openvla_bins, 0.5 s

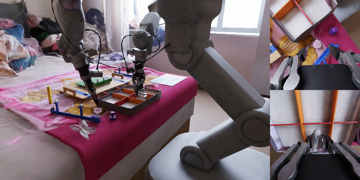R 20 18 1211, -1 94 33, 58 -26 77, 33. L -192 53 1040, 24 88 41, 36 31 -88, 66. Camera 466, 0 -94 -33

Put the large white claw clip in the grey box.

129 140 132 128 128 128 0 128 128 128 128 128 128 169
